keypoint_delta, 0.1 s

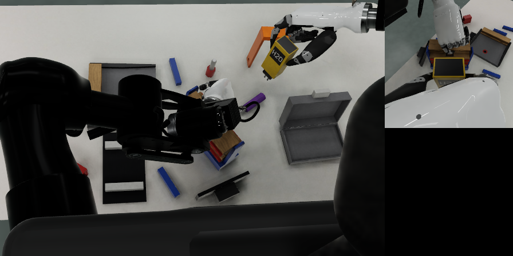R 273 633 451, -59 65 -48, -64 0 77, 39, tips -36 115 223, -30 170 204, -40 120 159, -60 125 150, -80 130 142. L 135 762 359, -16 99 3, 78 11 62, 44, tips 36 113 225, 30 174 207, 41 123 159, 61 128 151, 82 134 144. Camera 879, 13 91 40, 99 -14 0

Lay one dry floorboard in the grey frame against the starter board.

R500500500476500530525500470t500500500i500500500l500500500 L495497497466495476534505530
